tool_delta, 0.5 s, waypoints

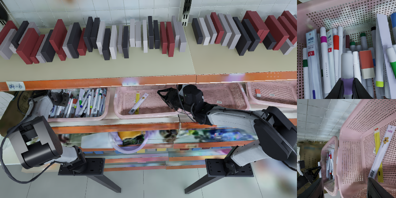R 57 698 479, -72 34 60, 41 91 -2, 46. L -459 754 503, -13 80 59, 97 22 -8, 11. Camera 867, -1 84 55, 100 1 0

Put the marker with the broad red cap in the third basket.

R500500500499500501501 L498533483490501496489
